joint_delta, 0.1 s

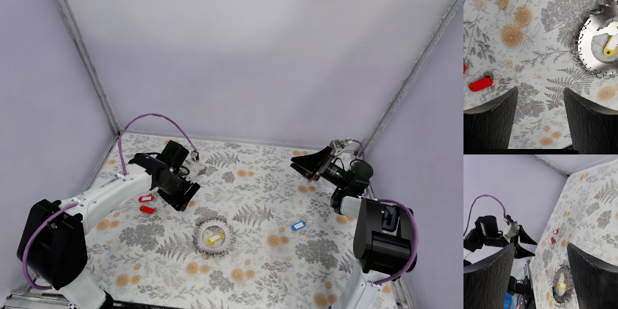R joints -11 116 63 65 -66 76, 465 -219 229, 56 82 9, 40 -17 -90, 66. L joints -23 97 77 -49 6 12, 327 157 128, 31 -22 -92, -59 -80 -1, 54. Camera -87 -32 847, 67 4 -74, 9 -100 3

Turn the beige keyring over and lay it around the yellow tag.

R500500500500500500501 L506482510499520508501
